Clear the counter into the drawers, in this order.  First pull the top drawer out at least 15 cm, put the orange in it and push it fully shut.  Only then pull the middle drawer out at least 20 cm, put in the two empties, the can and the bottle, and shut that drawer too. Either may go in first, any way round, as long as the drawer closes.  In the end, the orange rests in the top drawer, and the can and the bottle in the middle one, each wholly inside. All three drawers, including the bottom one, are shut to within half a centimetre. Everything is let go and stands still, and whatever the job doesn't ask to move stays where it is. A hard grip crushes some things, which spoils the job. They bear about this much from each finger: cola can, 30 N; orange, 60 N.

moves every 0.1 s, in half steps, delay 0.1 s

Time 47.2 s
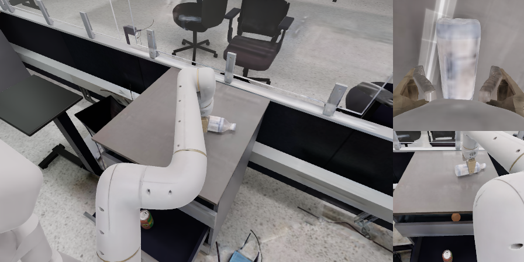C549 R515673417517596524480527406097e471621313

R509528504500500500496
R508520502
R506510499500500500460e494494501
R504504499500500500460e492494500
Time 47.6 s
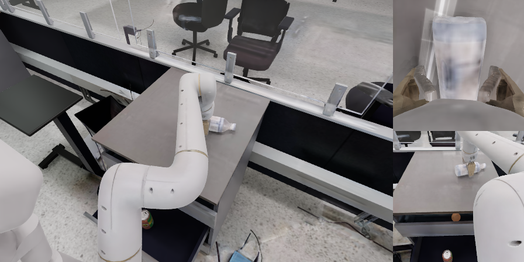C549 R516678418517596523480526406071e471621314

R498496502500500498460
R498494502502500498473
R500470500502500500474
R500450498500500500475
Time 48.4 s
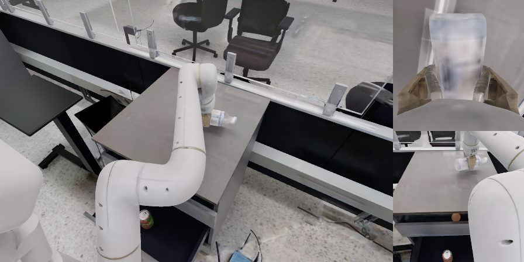C549 R516665417517595524480527406060e469620315

hold
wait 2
R489498473502496502490
R476496446503494507490
R478486426505496507490
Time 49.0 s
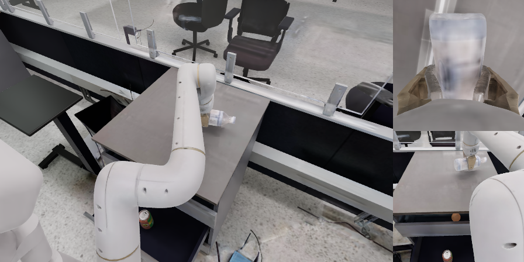C549 R513666413514596525482527405060e469618310

R481486425505498505490
R476490426505498503490
R476490428505496503490
R476490426
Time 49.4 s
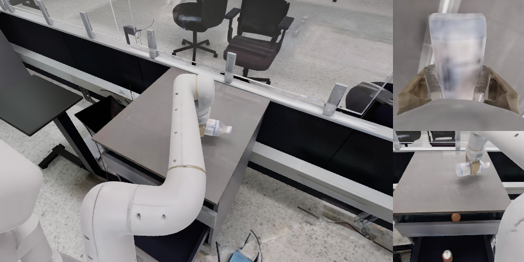C549 R507666400510596528484529406060e469612293

R476492426
R474494427502498500490
R474494429
R474494427503500496490
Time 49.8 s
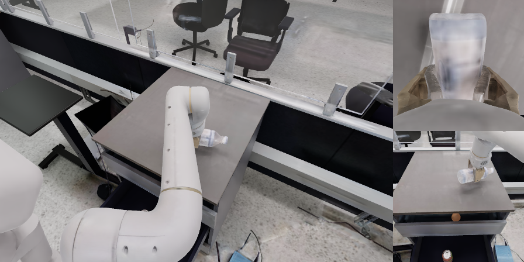C549 R502666386509596528485529406060e466608277

R474494429
R474494429501502494490
R472498429
R471498431501500494490
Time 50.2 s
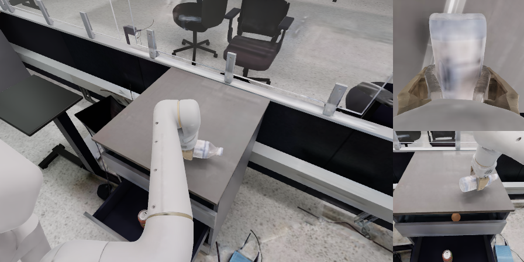C549 R495667371512595528485530406060e461606261

R472498429500502492490
R472498429498504491490
R471500431498504491490
R471504433496504491490
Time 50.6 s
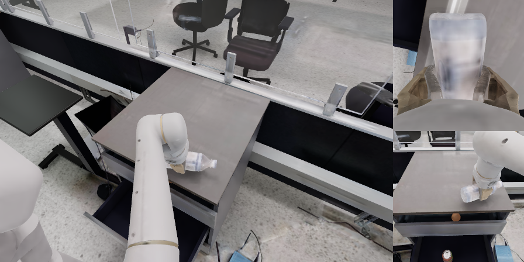C549 R489668359517595526485529405060e457605250

R469506432496504489490
R469508432496506489490
R471514433494506489490
R472522437492506488490
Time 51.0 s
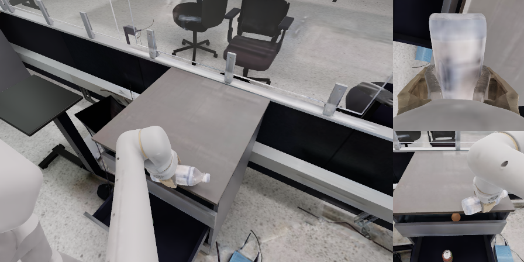C549 R482671344526595520483525405060e450605238

R472526439492506488490
R476538448490504490490
R479548453489504492490
R480554459489504494490
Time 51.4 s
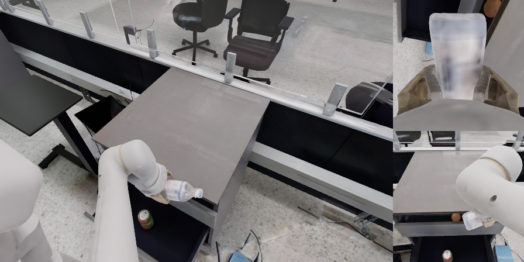C549 R477679336531594513482520404060e447606234

R484558468489500494490
R488566477489498496490
R491568482488498498490
R494572489488498500490
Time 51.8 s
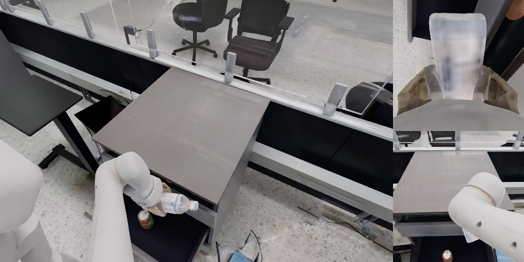C549 R474693330534594505482512402060e447605237

R495574493488496500490
R495574493488494500490
R495574495489494502490
R495576495491492502490
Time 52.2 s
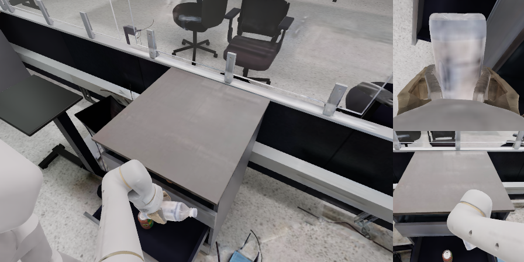C549 R473708329533594500485505401060e451605244

R495574495491492502490
R495574495491492502490
R497576495493492505490
R497576493493492505490
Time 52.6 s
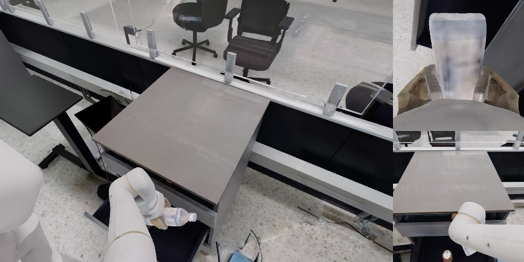C549 R473722329531595497490500400060e454605253

R496574491495490505490
R493576493495488505490
R496574491495490505490
R496574491494490507490
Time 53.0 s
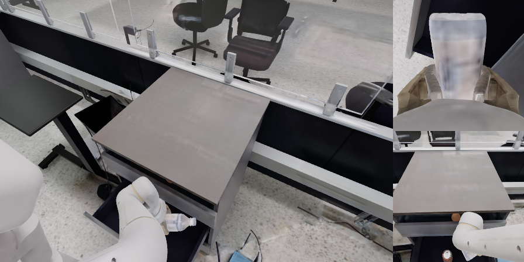C549 R472737328527596497498498400060e459606263

R496576491496488507490
R494576489498488508490
R495574487498488508490
R495574487498488510490
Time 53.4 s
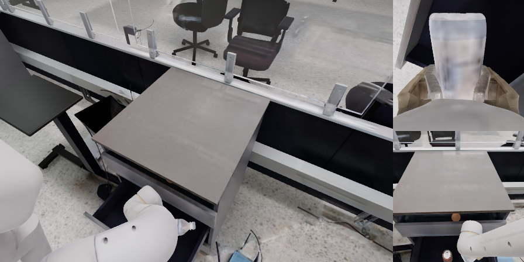C549 R471750327523597499505498400060e463608273

R493576486498488510490
R495576485498490508490
R495576483498490508490
R495576483498490510490
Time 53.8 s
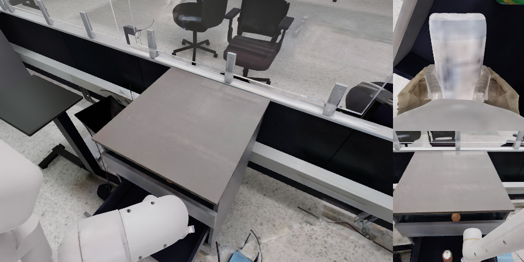C549 R470764326517599502514500401060e469613286

R498576479498492508490
R501578478501494506490e558558545
R497578477500496508490e563566533
R499578477499500506490
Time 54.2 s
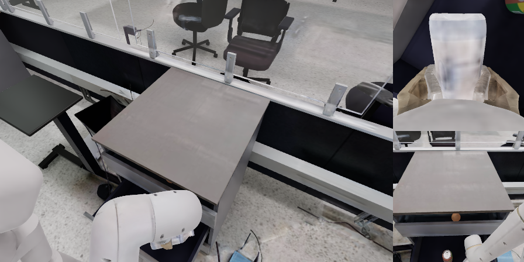C549 R470779324512599505520503402060e478623296

R498578479501500504490
R495566483
R497558483
R497556493
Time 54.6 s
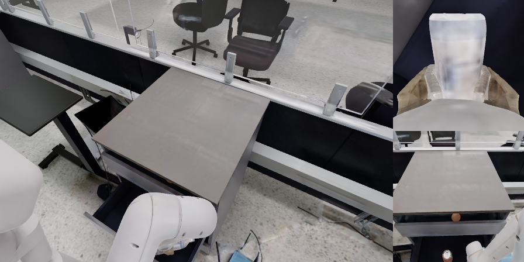C549 R470792322511599506520504402060e488635301

R495544493
R498528491
R501512494500502500527
R501504496500502500527
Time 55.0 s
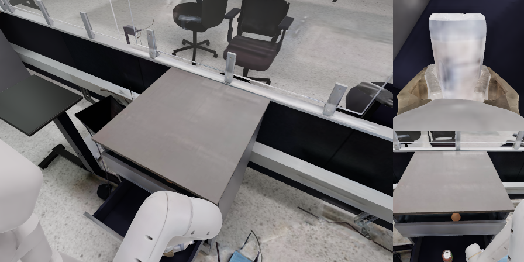C549 R470798322511599506520504402065e493642304

R501500496500500500521
R498500498500500500505
R498456498
R496414497
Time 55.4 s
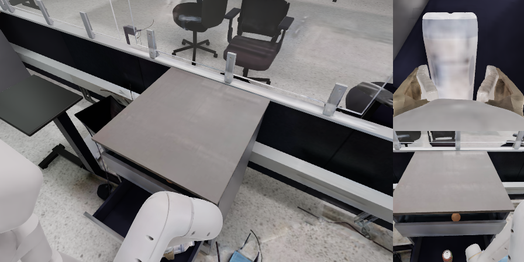C549 R469796320510599504519502402086e491640302

R504430509
R505472513e486474477
R500496502e502500490
hold
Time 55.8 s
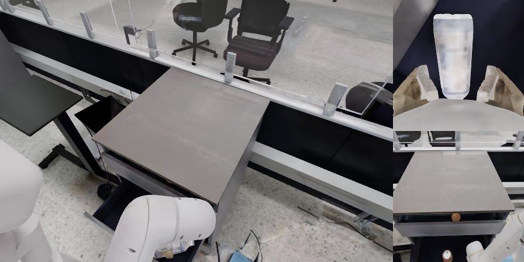C549 R470787321511599506520504402086e485631297

hold
hold
R499460485507488497500
R498422471516478493500
R505404458520476490500
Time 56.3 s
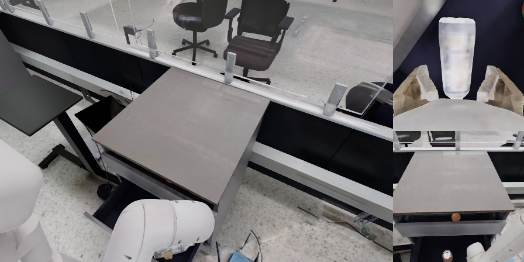C549 R468780318511599511528507404086e481625288

R502406451520476490500
R496436442514482491500
R491462437510488492500
R484480440507490497500
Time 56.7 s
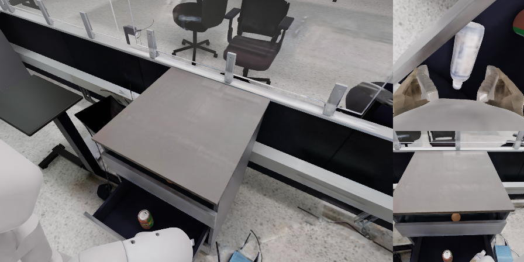C549 R466768307513597522541515410086e468614266

R484498440504492501500
R478514436504494503500
R476522436501496506500
R478536440500498508500
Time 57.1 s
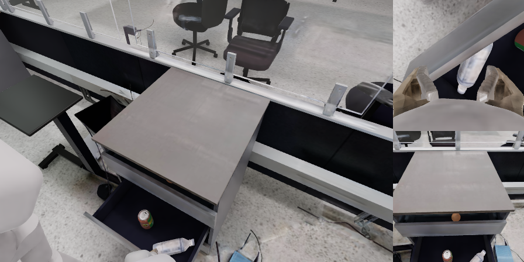C549 R461770294510596526547519414086e467616254

R476546446500496510500e552544474
R474548446498496512500
R491544474498500510500
R504544501497500505500
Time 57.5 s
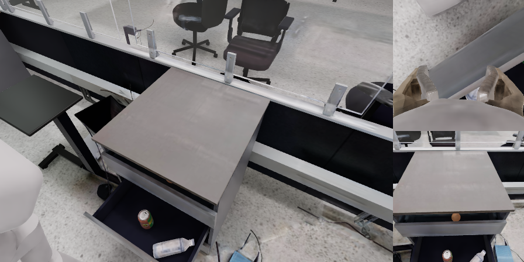C549 R459778287504596526548521415086e475622253

R512530529
R517514544502500502500
R529502565507500497500e519510524
R535500570507500495500
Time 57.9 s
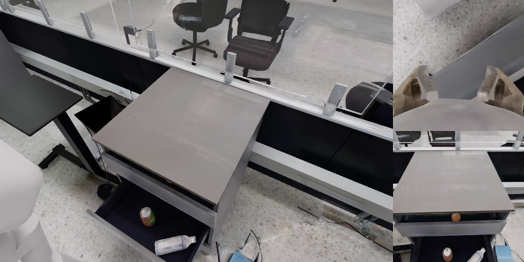C549 R463782295503596526547522415086e483627259

R535500568507500497500
R535500568507498497500
R536500571507498495500
R535500568507500495500
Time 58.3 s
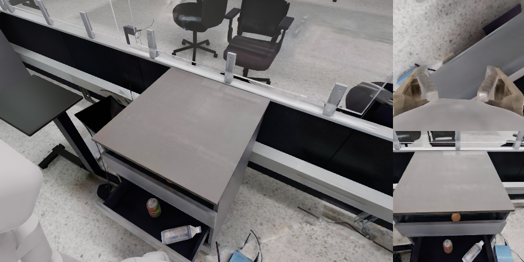C549 R470782307505595530548524416086e486629264

R535500568507500495500
R537500569507500495500
R535500566507500497500
R535500568507500497500
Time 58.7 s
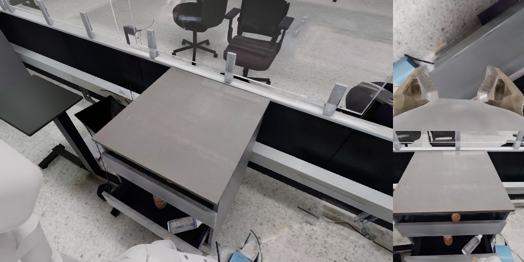C549 R476782318507594534548527417086e489630269

R535500568507498495500
R532500564507498495500e515514517
R520500541e509510508
R518500532
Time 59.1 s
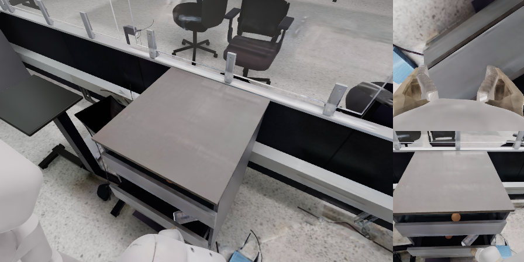C549 R482783329509592538550529418086e491633273

R519500528502502498500
R519498535
R516498530
R511500525502498498500
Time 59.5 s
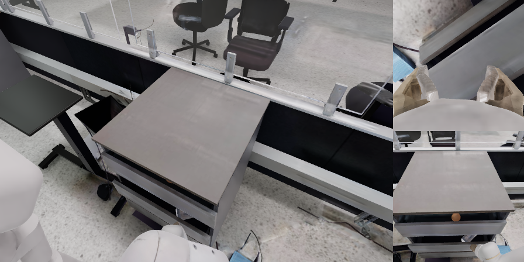C549 R485783334510592538549529418086e492633275

R510500520
R509498518
R507498516502500498500
R507498516
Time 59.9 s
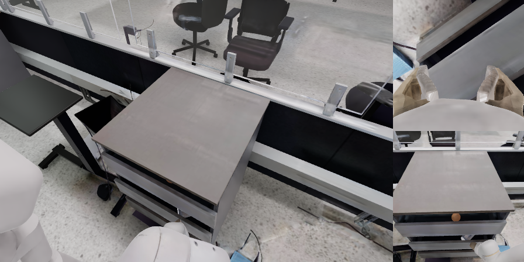C549 R486783336510591539550530419086e492634277

R507498516
R509498516
R508498512
R506496509
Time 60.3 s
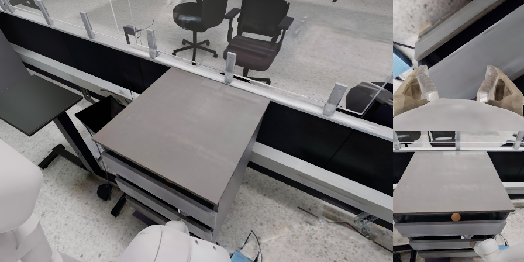C549 R487783337510591539550530419086e493634277

R506496511
R506496511
R506496509
R506496509
R506496511
R504496509
R504494509
R504494509
R506494509
R506496509
R504494509
R504494509
R492478488502500498507
R481460465502500498507
R473452443502500498524
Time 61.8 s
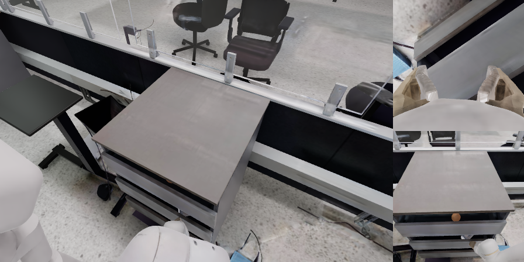C549 R485780335510591540550530419092e490632274

R473452441500500498521
R485470464500502498511
R498486487
R499498494
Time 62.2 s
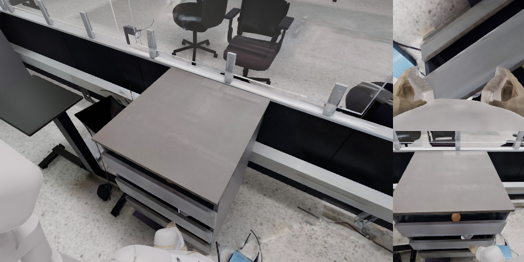C549 R481774328511591541549531419112e485626267

R499500494
R499500496
hold
hold
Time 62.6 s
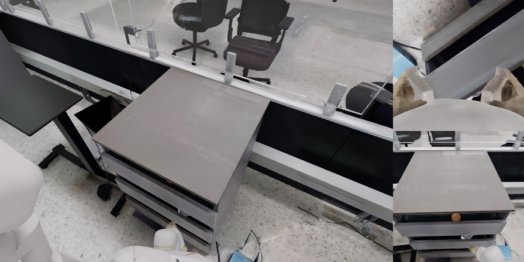C549 R481774328511591541549530419112e484626266

hold
hold
hold
hold
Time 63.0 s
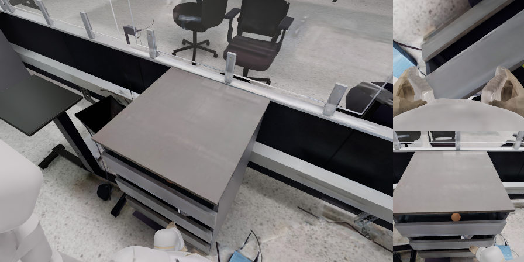C549 R481774328511591541549530419112e484625266

hold
hold
hold
hold
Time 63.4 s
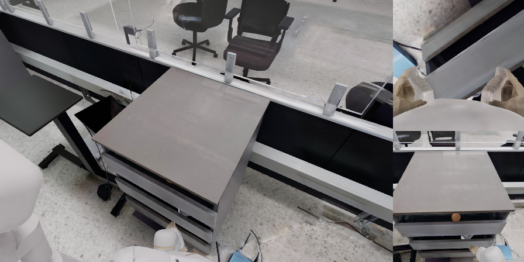C549 R481774328511591541550530419112e484625266

done
